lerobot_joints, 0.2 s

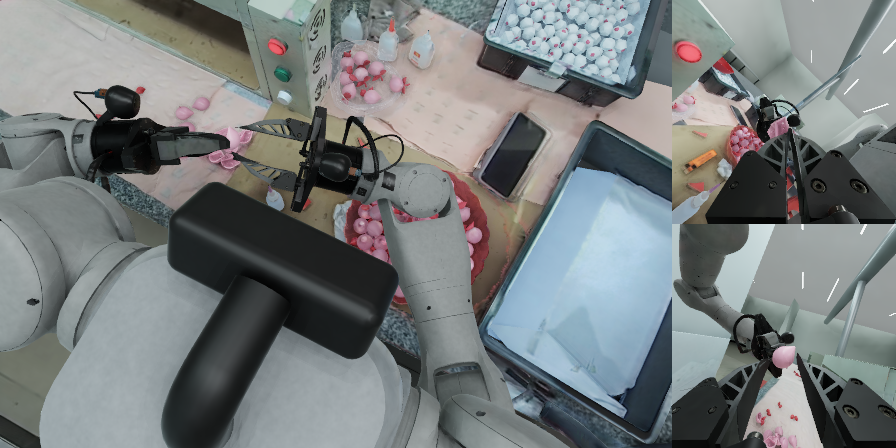R joints -82 -80 51 -89 20 -26 69, 229 188 255, -29 92 27, 92 19 33, 39. L joints 148 -57 -123 -116 -67 32 -73, 215 208 267, 47 -88 9, -57 -23 79, 4. Camera 46 -49 875, 22 11 -97, 45 -89 0
{"right_j1.pos": -82.2, "right_j2.pos": -79.6, "right_j3.pos": 51.2, "right_j4.pos": -89.2, "right_j5.pos": 19.6, "right_j6.pos": -26.3, "right_j7.pos": 68.9, "right_grip.pos": 48, "left_j1.pos": 148.2, "left_j2.pos": -57.4, "left_j3.pos": -123.2, "left_j4.pos": -115.6, "left_j5.pos": -67.3, "left_j6.pos": 31.8, "left_j7.pos": -73.0, "left_grip.pos": 4}

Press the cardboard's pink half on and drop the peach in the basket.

{"right_j1.pos": -82.2, "right_j2.pos": -79.7, "right_j3.pos": 51.2, "right_j4.pos": -89.1, "right_j5.pos": 19.6, "right_j6.pos": -26.3, "right_j7.pos": 68.9, "right_grip.pos": 46, "left_j1.pos": 148.2, "left_j2.pos": -57.4, "left_j3.pos": -123.2, "left_j4.pos": -115.6, "left_j5.pos": -67.3, "left_j6.pos": 31.8, "left_j7.pos": -73.0, "left_grip.pos": 0}
